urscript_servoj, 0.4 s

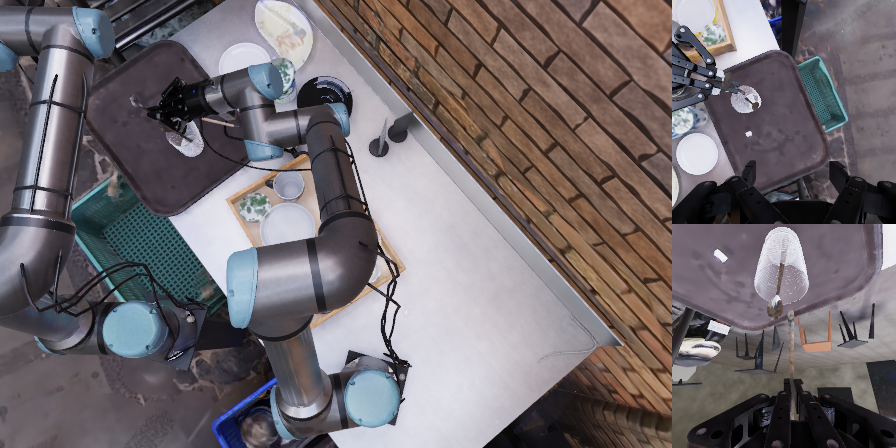R joints 116 -58 88 -139 -26 -71, 467 376 242, -27 87 -42, -95 -30 -1, 7. L joints 104 -81 82 -91 -90 -17, 509 522 316, 0 0 -100, -51 86 0, 87. Camera 94 -153 1291, 22 6 -97, 26 -96 0
servoj([2.0181, -1.0040, 1.5411, -2.4175, -0.4561, -1.2413]) # right
rq_move(234) # right
servoj([1.8136, -1.4169, 1.4301, -1.5845, -1.5732, -0.2979]) # left
rq_move(1) # left

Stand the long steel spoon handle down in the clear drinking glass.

servoj([2.0537, -0.9828, 1.6910, -3.0021, -0.6344, -0.7404]) # right
rq_move(254) # right
rq_move(0) # left
